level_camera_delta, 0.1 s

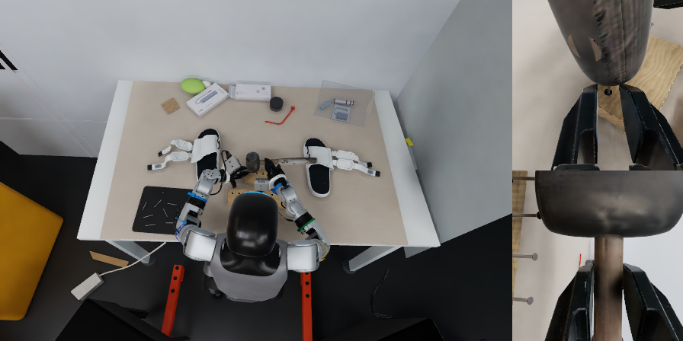R 58 947 554, -43 14 89, -5 -99 13, 20. L -22 986 537, 81 42 42, 45 4 -89, 16. Camera 1037, 2 88 48, 100 -2 0

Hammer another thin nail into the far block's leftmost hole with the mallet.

R500509498494500497480 L446485476499499530500
